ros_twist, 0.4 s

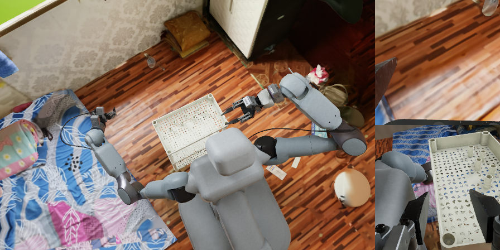R 176 -65 887, 3 92 -38, 100 -4 -1, 43. L 661 456 378, 75 -30 -59, -37 -93 -1, 101. Camera -99 204 2017, 27 -10 -96, -39 -92 -2

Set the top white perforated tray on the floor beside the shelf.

right_twist: {linear: {x: -0.014, y: 0.025, z: -0.008}, angular: {x: 0.00, y: 0.01, z: 0.00}}
right_gripper: {position: 0.042}
left_twist: {linear: {x: 0.000, y: 0.000, z: 0.000}, angular: {x: 0.00, y: 0.00, z: 0.00}}
left_gripper: {position: 0.101}
